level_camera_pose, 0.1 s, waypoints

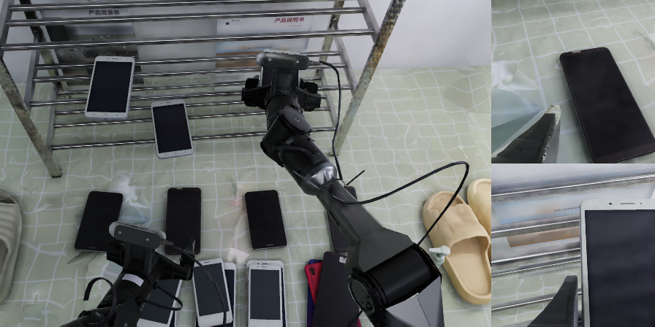R 106 661 604, 7 46 89, 100 -3 -7, 78. L -101 787 334, 24 51 83, 97 -4 -25, 100. Camera 903, 5 84 54, 100 -6 0
R527665401507546589600497493078 L475697334524551583597496475100

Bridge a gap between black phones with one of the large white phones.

R526662400504544590600499496060 L469686342520545587598495479100
